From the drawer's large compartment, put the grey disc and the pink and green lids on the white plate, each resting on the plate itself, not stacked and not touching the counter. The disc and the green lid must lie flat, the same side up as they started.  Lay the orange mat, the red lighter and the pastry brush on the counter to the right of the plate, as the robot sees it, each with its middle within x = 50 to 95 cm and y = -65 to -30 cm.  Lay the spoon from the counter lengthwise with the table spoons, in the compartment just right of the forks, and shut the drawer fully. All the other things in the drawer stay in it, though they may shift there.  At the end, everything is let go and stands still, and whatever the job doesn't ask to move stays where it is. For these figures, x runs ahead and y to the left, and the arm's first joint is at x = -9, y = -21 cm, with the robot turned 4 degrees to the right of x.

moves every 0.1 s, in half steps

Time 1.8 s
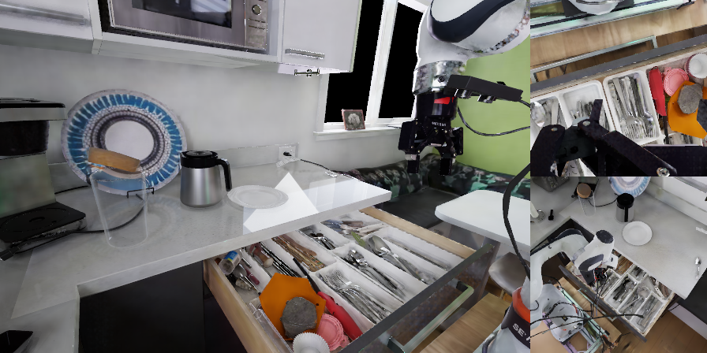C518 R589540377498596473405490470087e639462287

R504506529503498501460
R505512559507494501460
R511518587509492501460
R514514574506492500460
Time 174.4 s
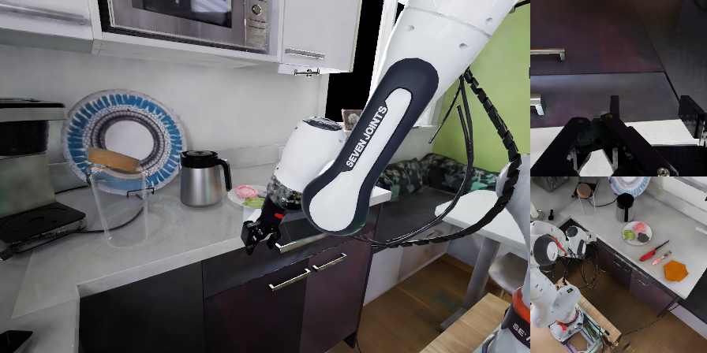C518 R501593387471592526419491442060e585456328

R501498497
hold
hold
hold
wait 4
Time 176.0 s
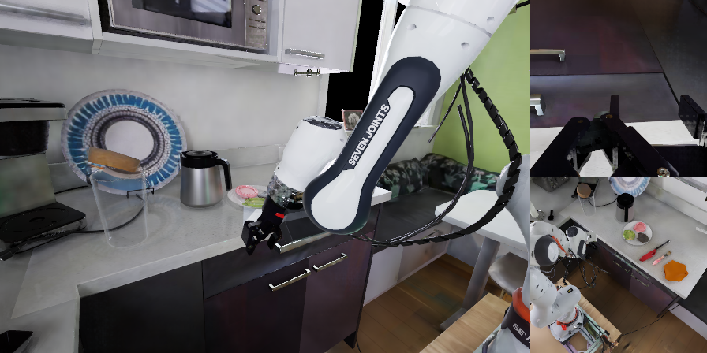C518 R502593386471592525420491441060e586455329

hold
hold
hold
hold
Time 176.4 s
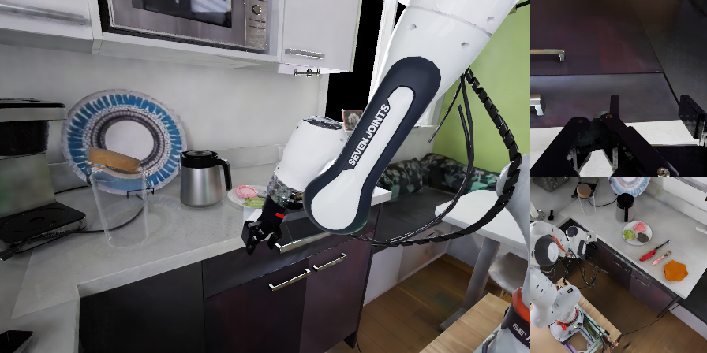C518 R502593386471592525420491441060e586455329

hold
hold
hold
hold
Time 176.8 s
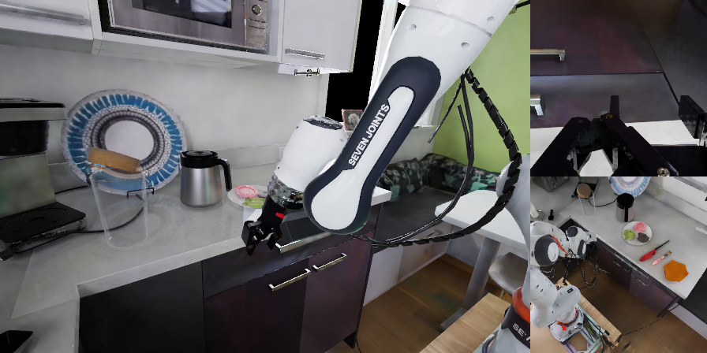C518 R502593386471592525420491441060e586455329

hold
hold
hold
hold
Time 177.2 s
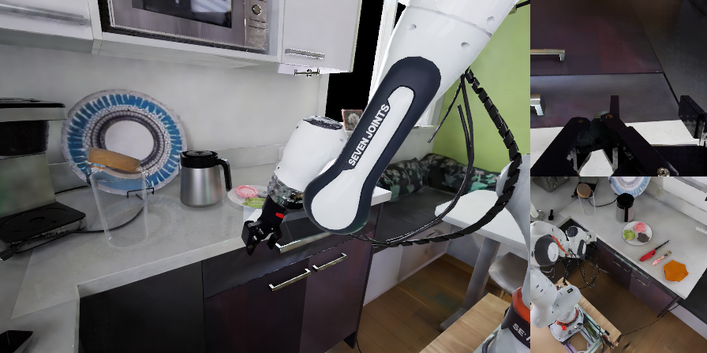C518 R502593386471592525420491441060e586455329

done
